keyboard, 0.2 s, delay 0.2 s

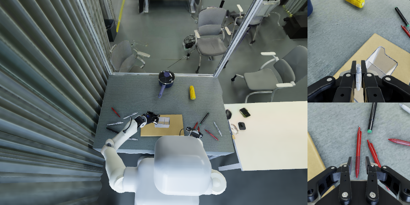R 327 1213 373, 25 84 48, 87 3 -50, 33. L 18 1092 456, 64 62 46, 62 -7 -78, 10. Camera 1259, -1 88 47, 100 2 0

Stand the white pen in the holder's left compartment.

R> f4 k1 e1 z2 L> f4 x10
